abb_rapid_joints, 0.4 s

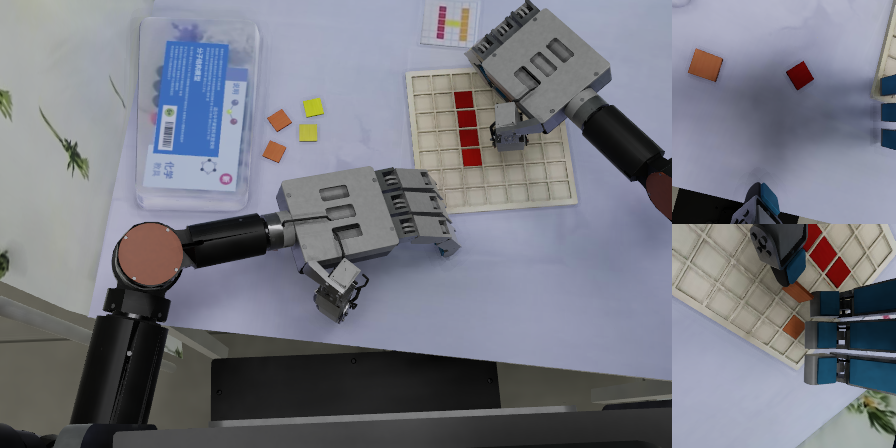R joints -8 90 93 75 -32 -70 -19, 503 -219 35, 4 -29 -96, -100 -1 -4, 11, tips -99 -69 133, -90 -97 126, -59 -103 113, -34 -118 109. L joints -83 -111 -76 94 -49 -66 -102, 271 -3 33, -12 15 -98, 70 -69 -19, 142, tips -105 37 147, -155 202 129, -125 219 128, -94 234 127. Camera 85 36 907, 28 -1 -96, -4 -100 0
T_ROB_R: MoveAbsJ [-8.0,90.0,93.0,75.2,-31.8,-70.0,-19.2], vmax, fine, tool0;
T_ROB_R: g_MoveTo 11.2;
T_ROB_R: Set_thumb [-98.8,-69.1,133.5];
T_ROB_R: Set_index [-89.7,-96.9,125.9];
T_ROB_R: Set_middle [-58.8,-103.3,113.3];
T_ROB_R: Set_ring [-33.5,-118.4,108.9];
T_ROB_L: MoveAbsJ [-82.9,-111.5,-75.6,93.8,-48.8,-65.7,-102.5], vmax, fine, tool0;
T_ROB_L: g_MoveTo 141.8;
T_ROB_L: Set_thumb [-104.9,36.8,146.9];
T_ROB_L: Set_index [-154.8,201.5,129.3];
T_ROB_L: Set_middle [-125.0,218.5,128.1];
T_ROB_L: Set_ring [-94.4,234.3,126.8];

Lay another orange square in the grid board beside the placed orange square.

T_ROB_R: MoveAbsJ [-4.5,89.7,85.7,77.2,-31.5,-72.1,-12.9], vmax, fine, tool0;
T_ROB_R: g_MoveTo 10.7;
T_ROB_R: Set_thumb [-99.2,-69.3,133.3];
T_ROB_R: Set_index [-90.2,-97.6,126.5];
T_ROB_R: Set_middle [-59.0,-103.7,113.6];
T_ROB_R: Set_ring [-33.7,-118.8,109.3];
T_ROB_L: g_MoveTo 141.9;
T_ROB_L: Set_index [-154.2,200.7,129.9];
T_ROB_L: Set_middle [-124.6,217.9,128.4];
T_ROB_L: Set_ring [-94.2,233.9,127.1];
